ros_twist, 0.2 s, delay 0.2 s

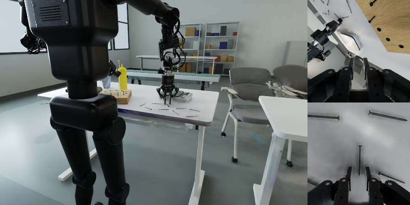R 372 -259 14, 1 0 -100, -55 83 0, 25. L 328 52 168, 49 -69 -52, 34 71 -62, 20. Camera -575 -596 339, 87 39 -31, 41 -91 0

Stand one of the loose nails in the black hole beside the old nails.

right_twist: {linear: {x: -0.001, y: -0.002, z: 0.000}, angular: {x: 0.00, y: -0.02, z: 0.01}}
right_gripper: {position: 0.000}
left_twist: {linear: {x: 0.000, y: 0.000, z: 0.000}, angular: {x: 0.00, y: 0.00, z: 0.00}}
left_gripper: {position: 0.020}
